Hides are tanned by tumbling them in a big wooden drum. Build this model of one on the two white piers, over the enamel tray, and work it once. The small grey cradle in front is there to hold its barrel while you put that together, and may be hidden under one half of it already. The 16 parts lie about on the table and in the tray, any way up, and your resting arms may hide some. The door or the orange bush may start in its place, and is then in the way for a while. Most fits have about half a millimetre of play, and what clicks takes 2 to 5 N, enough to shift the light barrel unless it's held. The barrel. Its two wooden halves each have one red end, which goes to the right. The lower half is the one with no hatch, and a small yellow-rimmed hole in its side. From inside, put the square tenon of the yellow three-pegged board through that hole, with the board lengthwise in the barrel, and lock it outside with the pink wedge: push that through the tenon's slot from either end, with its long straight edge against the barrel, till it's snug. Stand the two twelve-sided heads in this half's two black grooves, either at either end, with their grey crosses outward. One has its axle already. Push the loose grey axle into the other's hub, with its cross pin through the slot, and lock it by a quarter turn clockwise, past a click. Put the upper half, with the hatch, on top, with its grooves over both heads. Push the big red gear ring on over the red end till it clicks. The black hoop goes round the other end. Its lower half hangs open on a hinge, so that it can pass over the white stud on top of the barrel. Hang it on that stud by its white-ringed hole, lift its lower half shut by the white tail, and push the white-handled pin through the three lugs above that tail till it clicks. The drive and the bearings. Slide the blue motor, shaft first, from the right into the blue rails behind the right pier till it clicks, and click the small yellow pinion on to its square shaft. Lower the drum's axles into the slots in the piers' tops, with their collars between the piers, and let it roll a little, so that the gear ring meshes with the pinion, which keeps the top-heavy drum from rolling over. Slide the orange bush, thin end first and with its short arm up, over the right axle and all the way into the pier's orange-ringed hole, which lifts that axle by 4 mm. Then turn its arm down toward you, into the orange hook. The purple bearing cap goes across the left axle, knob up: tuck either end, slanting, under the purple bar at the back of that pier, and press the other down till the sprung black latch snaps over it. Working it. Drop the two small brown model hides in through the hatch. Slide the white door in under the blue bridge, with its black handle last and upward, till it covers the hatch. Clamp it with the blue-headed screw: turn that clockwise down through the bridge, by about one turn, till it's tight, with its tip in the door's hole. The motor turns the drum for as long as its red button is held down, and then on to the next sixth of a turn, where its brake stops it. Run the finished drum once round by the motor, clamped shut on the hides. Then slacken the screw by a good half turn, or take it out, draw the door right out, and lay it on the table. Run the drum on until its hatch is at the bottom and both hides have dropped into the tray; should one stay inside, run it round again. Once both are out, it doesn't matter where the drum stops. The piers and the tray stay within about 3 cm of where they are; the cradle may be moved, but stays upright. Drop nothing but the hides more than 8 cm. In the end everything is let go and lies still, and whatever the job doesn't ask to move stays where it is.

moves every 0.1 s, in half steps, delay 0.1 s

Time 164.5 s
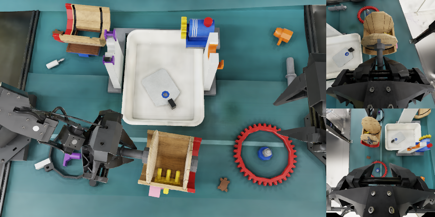C573 R561638288443582502503500600052 L488670276570570487481500402022

L500512500
L501516498501500503490
L500514500
L500512500503500504490
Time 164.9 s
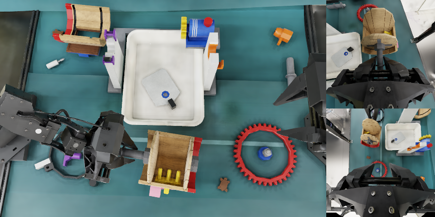C573 R561638288443582502503500600052 L488672276569571487482500402022

L500500500500500500490
L500500500
hold
hold
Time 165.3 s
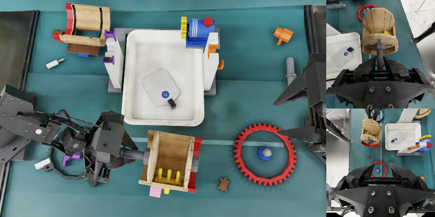C573 R561637288443582502503500600052 L488672276569571487482500402022

L498502499500500504490
L498502499501500507490
L498502499502498508490
L503496499501498507490
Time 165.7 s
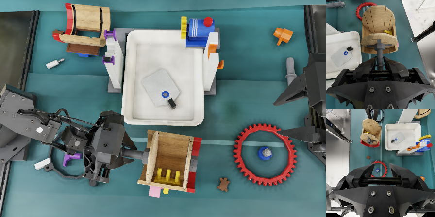C573 R561637288443582502503500600052 L487673276568573488481501402022

L504498500
L505502498
L507504499
L507504499
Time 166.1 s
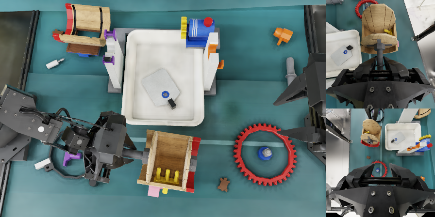C573 R561637288443582502503500600052 L487673276566574488482500402022

L505504498
L504504500
L504502500
L503504499
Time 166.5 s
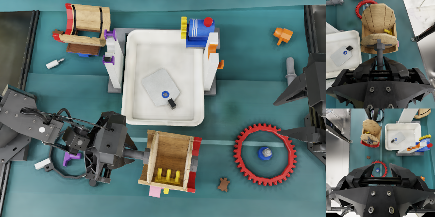C573 R561637288443582502503500600052 L488673276567574488482500402022

L503504499
L503504499
L503504499
hold
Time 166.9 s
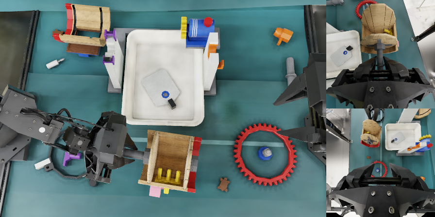C573 R561637288443582502503500600052 L488673276567574488482500402022

R499522531496518486485 L500500500
R496546564492536473485 L500498500
R501564585488548464492
R509564587485552462500
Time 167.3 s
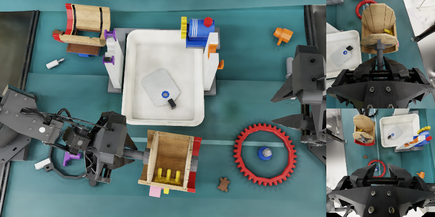C573 R560643295452587507516501599039 L488673276566574488482500402022

R516562582481552464500
R523560579478552465500
R531558576474552468500
R537558573474552468500
